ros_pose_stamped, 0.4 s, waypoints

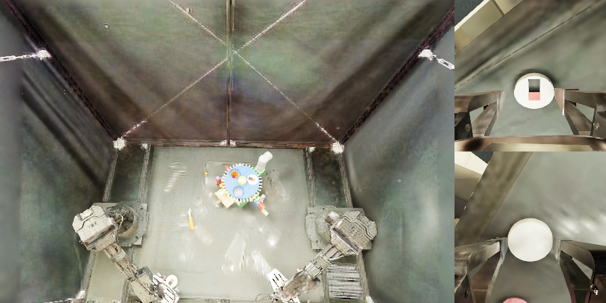R -249 -232 15, 0 0 -100, 81 59 -1, 49. L -246 232 25, 13 -10 -99, 56 83 -1, 57. Camera -223 0 1250, 44 0 -90, 2 -100 1
right_pose: {position: {x: -0.2493, y: -0.2319, z: 0.0152}, orientation: {x: -0.453, y: -0.892, z: 0.002, w: 0.001}}
right_gripper: {position: 0.0491}
left_pose: {position: {x: -0.2461, y: 0.2318, z: 0.0251}, orientation: {x: 0.289, y: 0.954, z: -0.031, w: 0.078}}
left_gripper: {position: 0.0572}

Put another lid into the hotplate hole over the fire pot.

right_pose: {position: {x: -0.2492, y: -0.2319, z: 0.0153}, orientation: {x: -0.453, y: -0.892, z: 0.002, w: 0.001}}
right_gripper: {position: 0.0064}
left_pose: {position: {x: -0.2392, y: 0.2320, z: 0.0179}, orientation: {x: 0.284, y: 0.955, z: -0.029, w: 0.082}}
left_gripper: {position: 0.0574}
